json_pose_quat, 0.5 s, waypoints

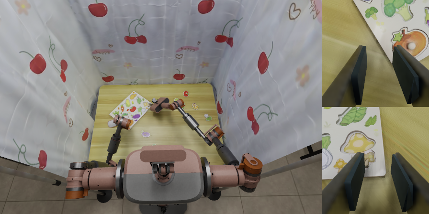R 643 75 42, 51 52 -69, 72 -69 0, 27. L 447 308 90, 32 12 -94, 34 -94 0, 26. Camera -122 6 1382, 48 0 -88, -2 -100 -1
{"right": {"position": [0.643, 0.075, 0.042], "rotation": [0.154, -0.844, -0.361, -0.365], "gripper": 0.027}, "left": {"position": [0.447, 0.308, 0.090], "rotation": [0.030, -0.970, -0.169, -0.171], "gripper": 0.026}}

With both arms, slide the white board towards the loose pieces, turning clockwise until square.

{"left": {"position": [0.498, 0.213, 0.074], "rotation": [0.012, -0.988, 0.071, -0.137]}}
